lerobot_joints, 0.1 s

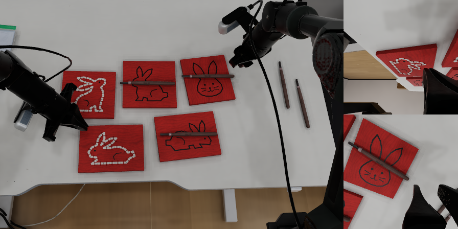R joints 2 135 -85 2 34 -36, 460 -287 90, 16 0 -99, 57 -82 9, 34. L joints -10 135 -64 -53 45 -38, 285 130 55, -24 -56 -79, 96 -26 -10, 0. Camera 0 -5 851, 37 -10 -92, -4 -100 9
{"right_j1.pos": 1.8, "right_j2.pos": 134.5, "right_j3.pos": -85.5, "right_j4.pos": 2.0, "right_j5.pos": 33.8, "right_j6.pos": -35.7, "right_grip.pos": 34, "left_j1.pos": -9.8, "left_j2.pos": 135.3, "left_j3.pos": -63.9, "left_j4.pos": -53.1, "left_j5.pos": 44.6, "left_j6.pos": -38.4, "left_grip.pos": 0}

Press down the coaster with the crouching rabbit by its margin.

{"right_j1.pos": -1.9, "right_j2.pos": 132.6, "right_j3.pos": -81.8, "right_j4.pos": -11.2, "right_j5.pos": 23.7, "right_j6.pos": -19.5, "right_grip.pos": 35, "left_j1.pos": -9.3, "left_j2.pos": 134.1, "left_j3.pos": -63.8, "left_j4.pos": -53.7, "left_j5.pos": 46.4, "left_j6.pos": -38.3, "left_grip.pos": 0}
